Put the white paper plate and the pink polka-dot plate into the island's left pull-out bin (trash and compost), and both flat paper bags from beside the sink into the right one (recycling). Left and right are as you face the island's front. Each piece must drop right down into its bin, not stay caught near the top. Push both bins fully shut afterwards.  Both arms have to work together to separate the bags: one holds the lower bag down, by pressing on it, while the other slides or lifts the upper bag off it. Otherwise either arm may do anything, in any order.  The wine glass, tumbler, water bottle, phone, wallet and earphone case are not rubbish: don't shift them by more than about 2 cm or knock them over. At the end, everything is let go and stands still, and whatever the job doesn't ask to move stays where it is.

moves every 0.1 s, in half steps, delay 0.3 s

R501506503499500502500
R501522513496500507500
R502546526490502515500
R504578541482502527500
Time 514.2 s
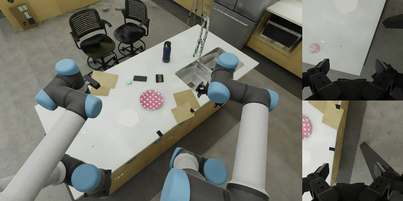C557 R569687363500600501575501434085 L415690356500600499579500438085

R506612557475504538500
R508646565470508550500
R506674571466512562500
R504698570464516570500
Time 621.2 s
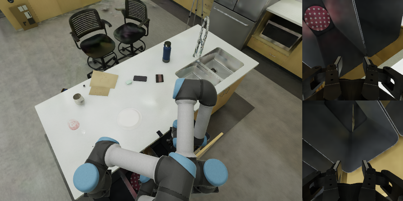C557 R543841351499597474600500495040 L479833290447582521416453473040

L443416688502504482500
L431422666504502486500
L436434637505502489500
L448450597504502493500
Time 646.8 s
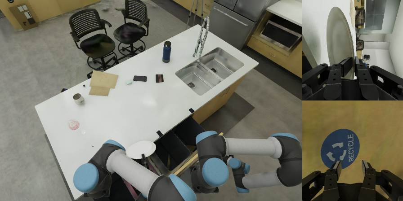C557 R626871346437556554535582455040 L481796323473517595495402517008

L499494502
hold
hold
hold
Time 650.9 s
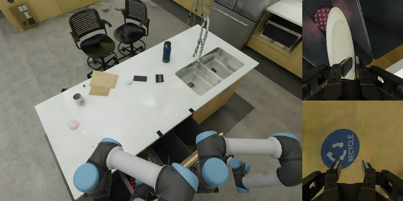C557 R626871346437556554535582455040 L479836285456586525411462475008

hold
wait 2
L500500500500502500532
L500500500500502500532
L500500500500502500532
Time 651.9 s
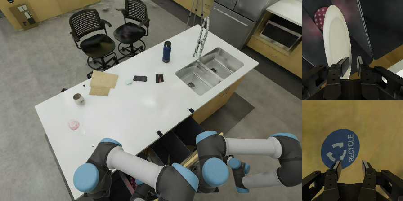C557 R626871346437556554535582455040 L479836285456586526411462475026

hold
hold
hold
hold
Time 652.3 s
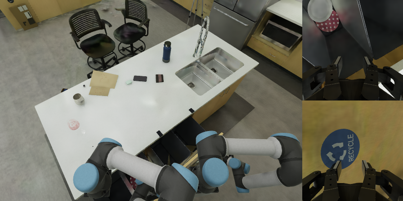C557 R626871346437556554535582455040 L479836285456586526411462475040

hold
hold
hold
hold
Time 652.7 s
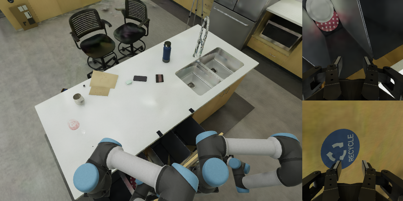C557 R626871346437556554535582455040 L479836285456586526411462475040

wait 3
L508500491500506500500
L534502467498518503500
L568500430497538505500
L603496384496558509500
L630484336496576514500
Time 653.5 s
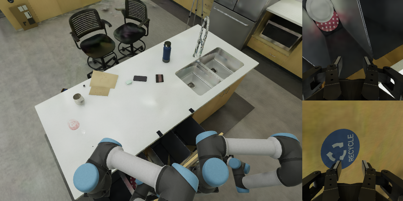C557 R626871346437556554535582455040 L479836285456586526411462476040

L637470300495588516500
L607470334497570512500
L596460326497568512500
L577456335498562511500
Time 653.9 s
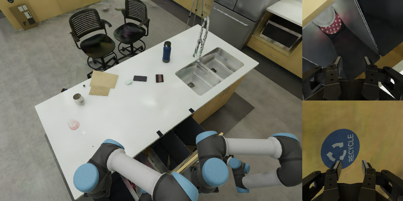C557 R626871346437556554535582455040 L489836274459585534409458495040

L559458359499550509500
L542468396498536506500
L525478433499522504500
L515486462499512502500
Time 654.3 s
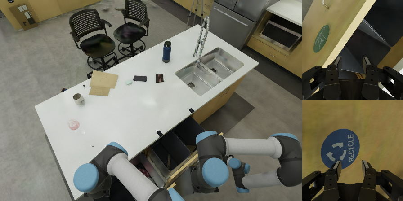C557 R626871346437556554535582455040 L501833253466583544415453522040

L510490478499506502500
L508492488
L506494492
L504496493
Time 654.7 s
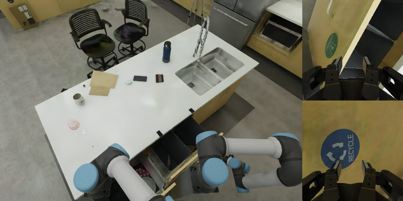C557 R626871346437556554535582455040 L504830244469582548419451532040

L503496495
hold
hold
hold
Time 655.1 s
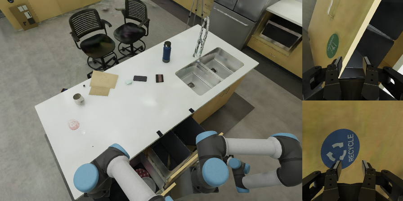C557 R626871346437556554535582455040 L505829243469582548420451533040

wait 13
L499514497501502503500
L500544486503510514500
L497590472505518529500
L490638457505528547500
L480678451506534564500
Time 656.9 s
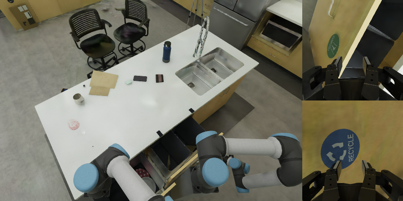C557 R626871346437556554535582455040 L505829242469582548420451533040

L468704455505536573500
L457708464505536575500
L453690476503530569500
L458650487502522554500
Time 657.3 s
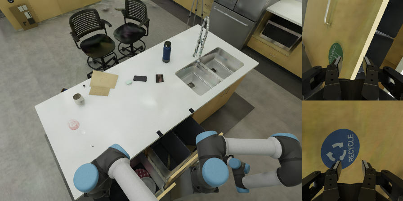C557 R626871346437556554535582455040 L504843238461575553433437539040

L468600493502514537500
L481560497500508522500
L489530498500506512500
L495514497498504506500
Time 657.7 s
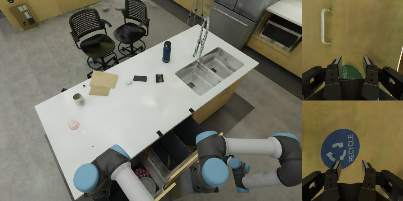C557 R626871346437556554535582455040 L499866235449561560458421545040

L498506496
L499504497
hold
hold
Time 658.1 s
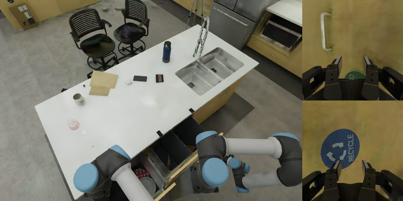C557 R626871346437556554535582455040 L497871235446558561465418546040

hold
hold
R497500505 L498498503
R493500507 L494498508
